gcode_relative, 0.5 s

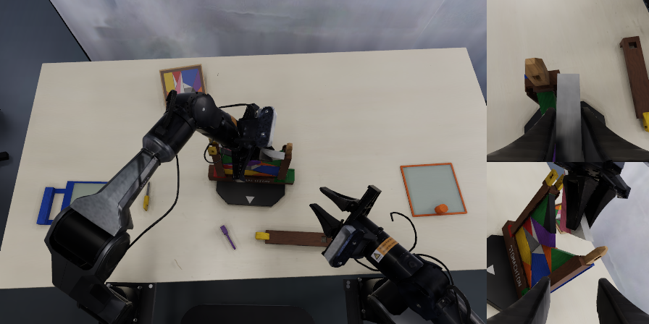R 179 -147 262, 74 59 -32, 63 -45 63, 33. L 294 -47 233, -6 -64 -77, -97 21 -10, 16. Camera 7 6 907, 37 0 -93, -3 -100 -1

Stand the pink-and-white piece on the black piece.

T1 G91 G1 X0.0 Y0.0 Z0.0 A0.0 B0.0 C0.0 S34.3
T2 G91 G1 X14.3 Y0.7 Z-4.2 A-3.0 B4.3 C4.2 S0.0
